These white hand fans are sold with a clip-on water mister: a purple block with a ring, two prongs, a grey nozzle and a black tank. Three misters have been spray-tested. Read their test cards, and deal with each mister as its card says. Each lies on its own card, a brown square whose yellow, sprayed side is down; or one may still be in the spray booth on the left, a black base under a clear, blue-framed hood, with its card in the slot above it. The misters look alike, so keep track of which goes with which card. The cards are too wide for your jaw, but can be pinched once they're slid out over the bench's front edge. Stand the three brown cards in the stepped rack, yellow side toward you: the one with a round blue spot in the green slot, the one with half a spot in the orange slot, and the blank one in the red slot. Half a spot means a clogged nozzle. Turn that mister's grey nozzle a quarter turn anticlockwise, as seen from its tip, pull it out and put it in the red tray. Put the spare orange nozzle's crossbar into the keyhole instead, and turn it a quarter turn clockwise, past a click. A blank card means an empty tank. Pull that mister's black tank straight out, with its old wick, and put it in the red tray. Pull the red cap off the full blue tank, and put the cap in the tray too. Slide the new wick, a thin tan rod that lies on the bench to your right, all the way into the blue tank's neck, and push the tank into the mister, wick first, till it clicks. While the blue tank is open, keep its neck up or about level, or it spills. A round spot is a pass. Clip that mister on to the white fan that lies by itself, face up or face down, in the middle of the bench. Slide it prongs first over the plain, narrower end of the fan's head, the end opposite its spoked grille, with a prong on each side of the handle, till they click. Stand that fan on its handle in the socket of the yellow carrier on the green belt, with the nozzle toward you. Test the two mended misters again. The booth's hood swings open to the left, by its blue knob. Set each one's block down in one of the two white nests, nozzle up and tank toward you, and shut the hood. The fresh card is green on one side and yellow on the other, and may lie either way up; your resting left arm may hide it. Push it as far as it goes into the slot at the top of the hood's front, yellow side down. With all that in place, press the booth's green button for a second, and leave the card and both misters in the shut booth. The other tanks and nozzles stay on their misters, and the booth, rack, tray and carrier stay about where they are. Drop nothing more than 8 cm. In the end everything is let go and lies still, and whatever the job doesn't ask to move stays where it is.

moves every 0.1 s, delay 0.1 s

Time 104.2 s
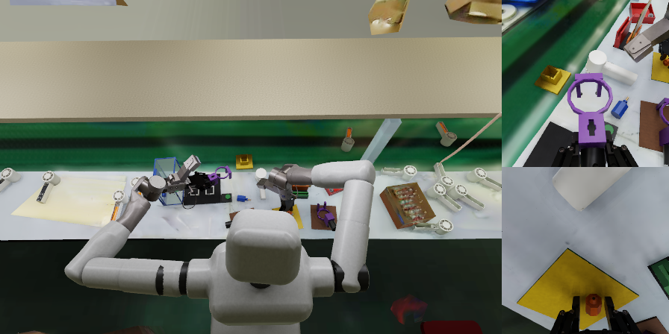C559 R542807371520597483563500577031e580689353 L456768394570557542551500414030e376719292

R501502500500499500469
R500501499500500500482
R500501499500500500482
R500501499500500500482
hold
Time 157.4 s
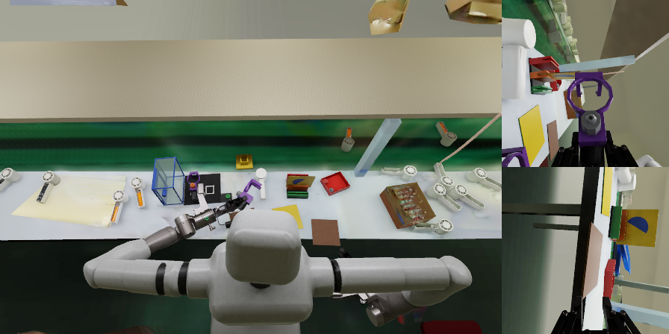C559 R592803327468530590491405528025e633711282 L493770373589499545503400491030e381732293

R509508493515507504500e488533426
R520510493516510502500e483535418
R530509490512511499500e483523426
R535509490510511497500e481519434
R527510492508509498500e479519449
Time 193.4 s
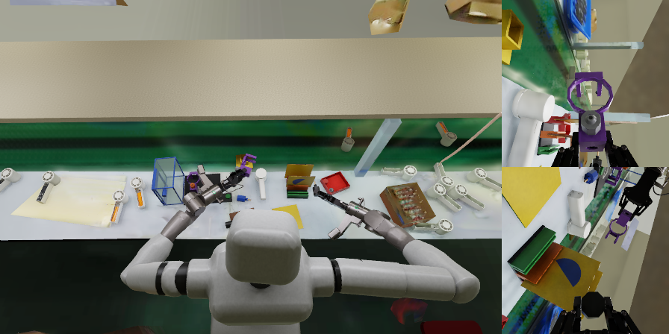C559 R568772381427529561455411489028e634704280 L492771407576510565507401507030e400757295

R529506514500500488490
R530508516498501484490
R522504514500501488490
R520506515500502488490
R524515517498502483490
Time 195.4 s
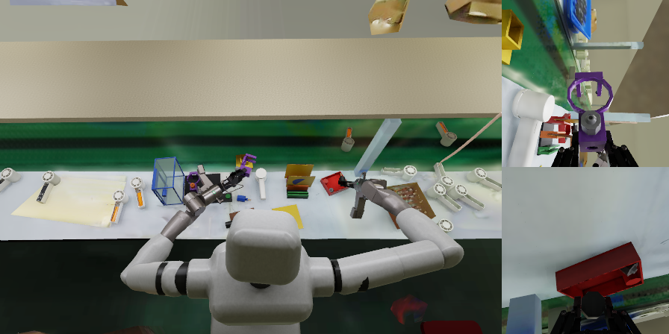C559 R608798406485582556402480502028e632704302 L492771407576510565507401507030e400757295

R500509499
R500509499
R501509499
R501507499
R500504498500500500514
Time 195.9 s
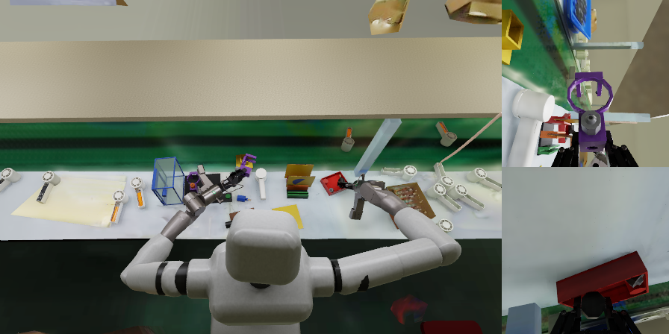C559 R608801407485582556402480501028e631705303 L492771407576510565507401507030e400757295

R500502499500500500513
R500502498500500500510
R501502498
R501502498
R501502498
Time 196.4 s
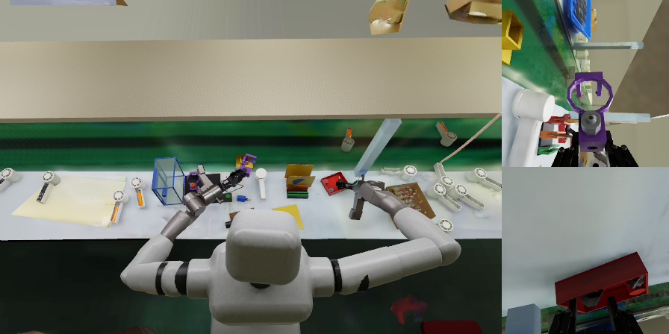C559 R607802407484581556402480501039e631705303 L492771407576510565507401507030e400757295

R501502498
R501502498
R501502498
R501502498
R501502498
R501501498
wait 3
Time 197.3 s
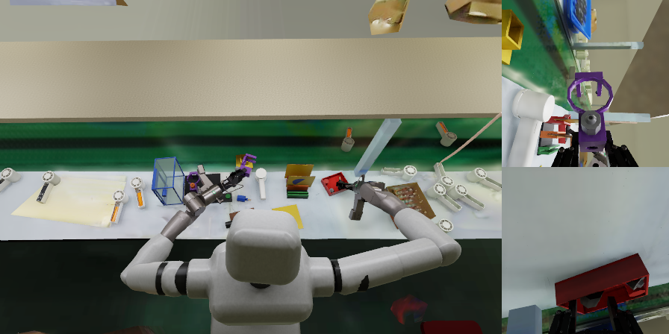C559 R608802406485581556402480501039e632705303 L492771407576510565507401507030e399756295

hold
R500485498 L498498495505502505490
R500470497 L495496489509504509490
R500466502 L497497487508504508490
R488474496502495499505 L497498486509504509490
R477482486501490498505 L496496483511505510490
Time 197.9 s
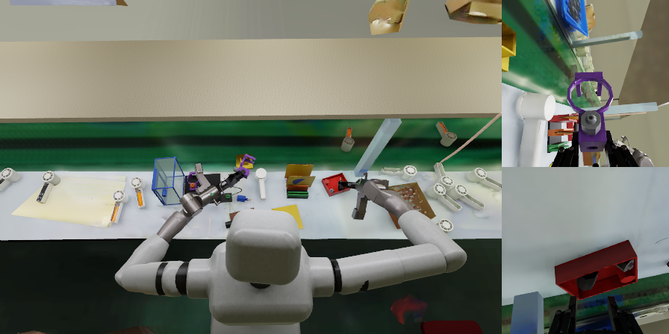C559 R607794403484583554402482499041e633704298 L489770403578511562520402493030e395753293

R478486488501492499500 L497497487508504508490
R477490488501491499500 L497498489506503507490
R473494485501489497500 L497497488508503507490
R468495482501488498500 L496497487509504508490
R480496489501492499500 L498498491505502505490
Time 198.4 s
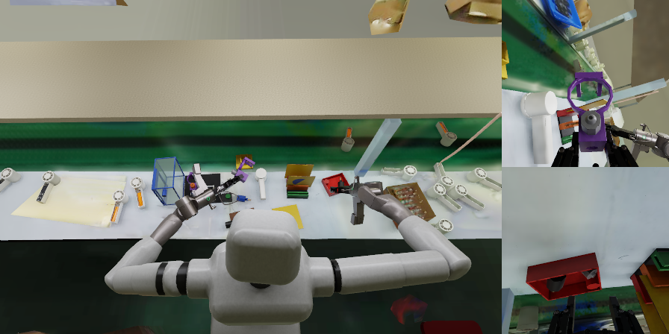C559 R595791395479584550403486483043e634704293 L487768398580512559531408477030e390748290

R479497490500492499500 L497497492505502505490
R473497486500490498500 L496496490507503508490
R465497483500488498500 L494496490509504509490
R478497491500492499500 L497497493506503505490
R478497493500492499500 L495497494505502505490
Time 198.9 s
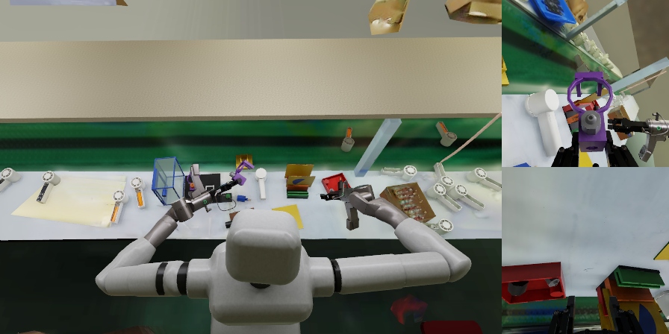C559 R583791387474585545406489467043e634704293 L485767393581514557540415464030e386743289

R470497491500490498500 L493495492507503507490
R462497488500488498500 L491494491508504509490
R477497494501493499500 L495497495505502506490
R477497496501494499500 L495496496505502505490
R470498496501491498500 L492495494506504508490
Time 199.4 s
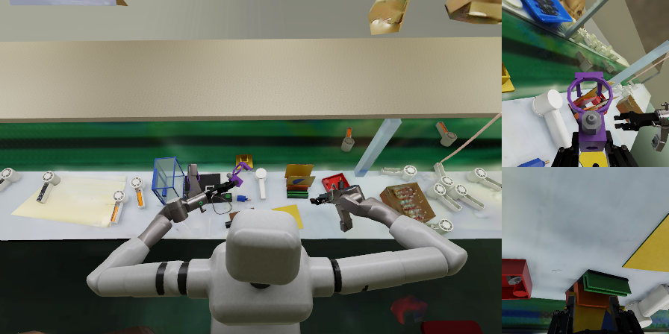C559 R570791383471587541412492454043e633703297 L481765390582517555547425453030e382737287

R460498493500489498500 L489494494507505510490
R475498496500493499500 L494495496505503506490
R474498496500493499500 L493495497505503506490
R468498497500491498500 L491494495506504508490
R460497495500489499500 L488493496507504509490e494485496
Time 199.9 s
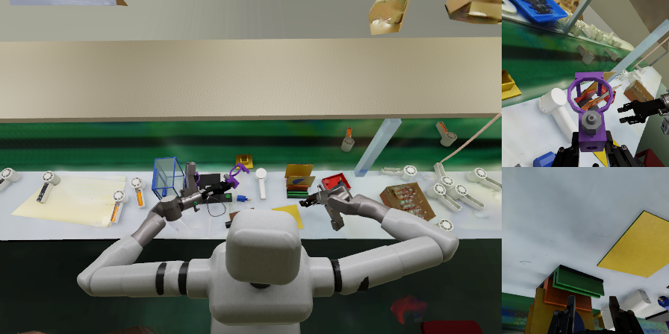C559 R556791380469588536419495442043e631703306 L477763388583522551552437443030e379730287

R473497498500493499500 L492494497505503506490e497492496
R473498498500493499500e489493523 L491496498505502506490
R467498497500491499500 L489496497507504508490
R462496497501490498500 L487495497507504509490
R475497500501493498500 L490497499504502506490
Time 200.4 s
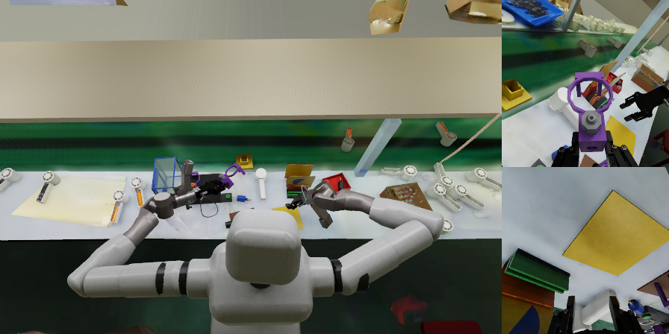C559 R541791378466589529428496430043e625701319 L471760387583528549556452433030e376723285

R473497500500493499500 L489499499505503507490
R467498500500491499500 L485500500506504509490
R460497500501489498500 L480500502507504510490
R475498500500493499500 L488499502504502506490
R474498503500493499500 L486503504503502507490
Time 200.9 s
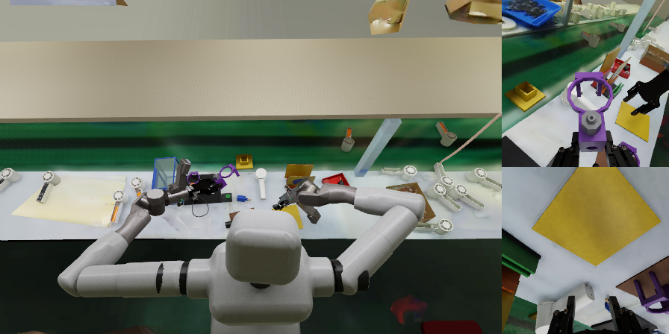C559 R526791377466591524439498421043e615700332 L465760387582534546557466425030e375716285

R468499505500490498500 L480505505504504511490
R461498505500488498500 L475505507504504512490
R463499508500488498500e462489526 L474506509504504511490
R462499511500487498500e459488525 L472509510505504512490
R466498514501487497500 L474509510504503511490
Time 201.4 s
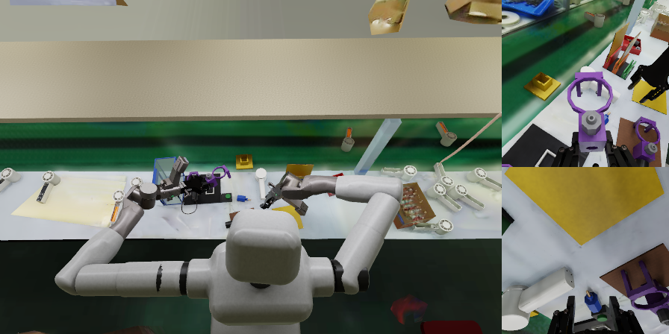C559 R511792379466593516455499411043e601698344 L454763389578546543555483418030e374714285

R467498514500488497500 L475509509504503510490
R469499513500489498500 L476509509504504510490
R472499513501490498500 L478509508503503509490
R478499510501492499500 L484506507502502506490
R482501508500494500500 L492503504501501503490
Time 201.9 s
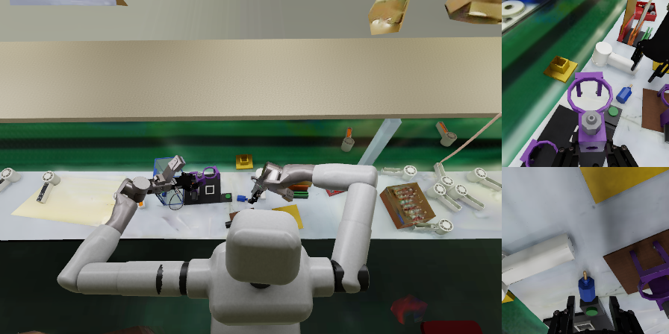C559 R496793386468594508475500403043e583695353 L441768394571557541551499414030e375716287

R486503506500496499500e480496504 L498500502
R488504505500496499500e482497503
R489503503500496500500
R491502505
R491502502500498500500
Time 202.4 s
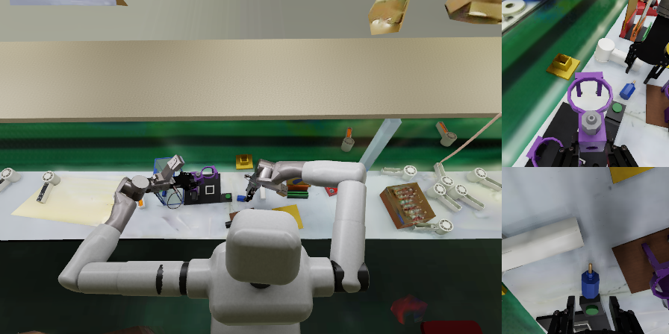C559 R492795388469595506481500402043e575694355 L441768394570558542551500414030e375716287

R491502502500497500500
R491502502500497501500
R494502501
R496500500
R496499500
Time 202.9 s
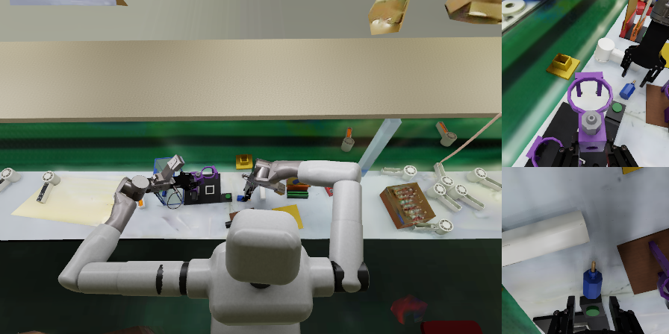C559 R490797389469595505484500401043e572695355 L441768394570558542551500414030e375716287

R496498500
R497498499
R497498499
R497498499
R497498500
R497498500
R497498500
R497498500
R497498500
R498498500
R498499500
hold
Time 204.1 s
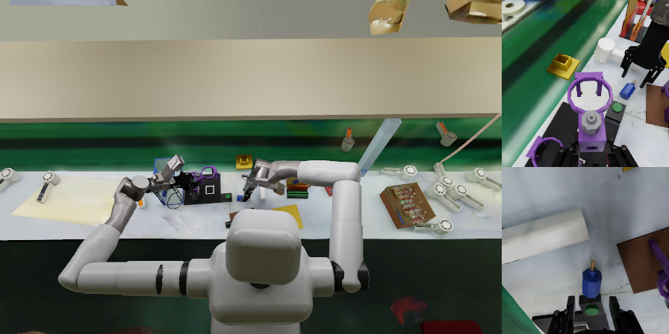C559 R489796389469595505484500401043e571695355 L441768394570558542551500414030e375716287

hold
R496508500
R493516500500500499500
R494517499
R496515500
R497513501
R498512500
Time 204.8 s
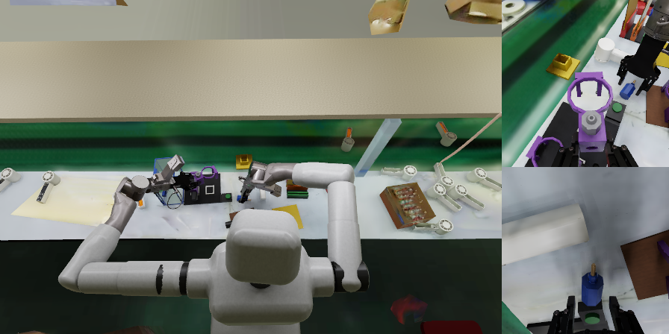C559 R486802389469595505484500401043e567699356 L441768394570558542551500414030e375716287

R499508500
R499507500
R499508501
R499509500
R499509500
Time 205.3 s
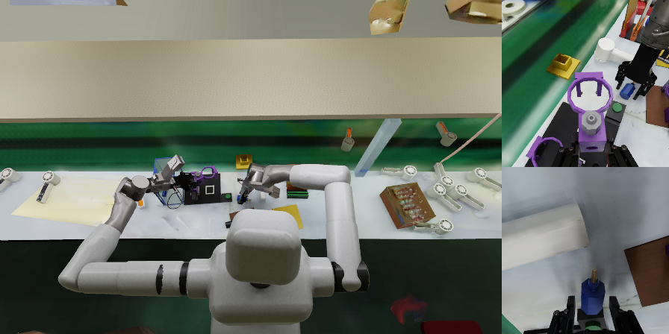C559 R485806390469595505484500401043e565702356 L441768394570558542551500414030e375716287

R500507500e501510500
R501504501500501500460e503508500
R500501499499501500460
R501500500500501500471
R501500500500500500473
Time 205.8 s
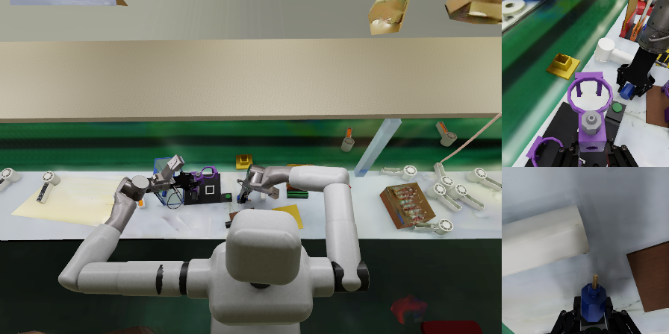C559 R485808390469595505484500401028e565704356 L441768394570558542551500414030e375716287

R501501500500500500473
R501501500500500500473
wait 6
R501486500
R502471500
R507469500495507501490
R513477498491514501490
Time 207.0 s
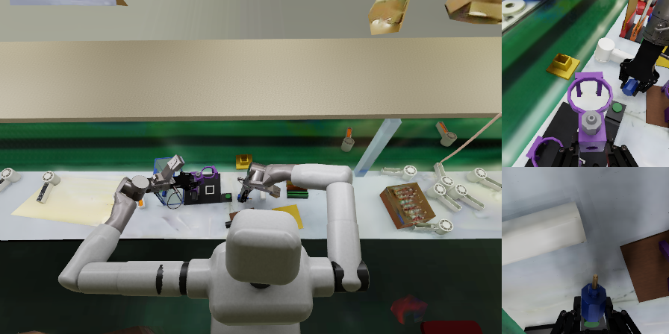C559 R486802389469595504482498402028e568701356 L441768394570558542551500414030e375716287

R517483497489516501490
R516483496489516502490
R517483497489516501490
R517484496489515501490e516487497
R516485496489515502490e514483496
